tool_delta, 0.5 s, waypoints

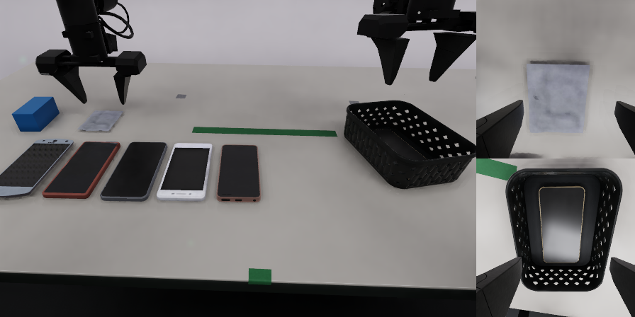R 279 163 450, 3 99 -14, 98 0 20, 79. L -274 253 552, -1 100 2, 100 1 -2, 79. Camera 302, 0 59 81, 100 -1 0

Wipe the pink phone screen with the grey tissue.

R500500500500500500501 L509490514500498500501
